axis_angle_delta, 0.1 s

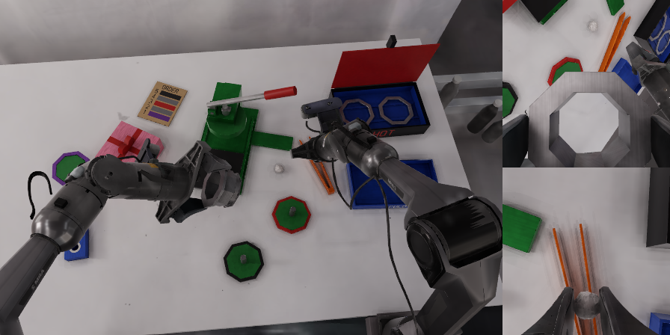R 402 -186 64, 40 3 -92, 13 -99 3, 16. L 274 54 206, 22 -65 -73, 54 -54 64, 82. Camera -3 0 860, 42 -3 -91, -7 -100 0

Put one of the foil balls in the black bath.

right position: 2.6 -2.4 0.5; rotation: 0.19 0.32 -0.93 2.6; gripper: 0.2
left position: -0.1 -1.3 2.2; rotation: -0.99 0.12 0.05 6.9; gripper: 7.0
